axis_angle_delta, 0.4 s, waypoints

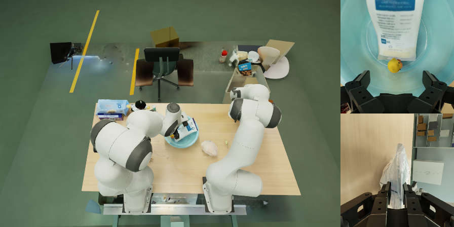R 340 -510 77, -91 2 -40, -40 0 92, 18. L 342 22 100, -1 -1 -100, -93 -36 1, 85. Camera -111 44 1237, 46 0 -89, -1 -100 0

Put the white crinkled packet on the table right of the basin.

right position: 0.0 0.1 0.0; rotation: -0.97 0.25 -0.06 0.3; gripper: 6.7
left position: -0.1 0.2 0.2; rotation: 0.75 -0.65 -0.13 0.5; gripper: 8.5
